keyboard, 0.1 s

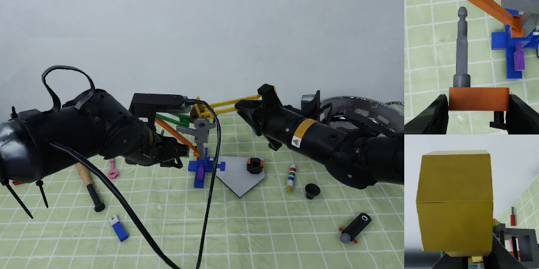R 65 324 396, -61 19 77, 25 97 -5, 9. L -110 376 328, 6 86 51, 99 1 -13, 40. Camera 547, -5 70 71, 100 7 0

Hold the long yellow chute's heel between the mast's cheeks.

R> x9 L> d3 r1 x40
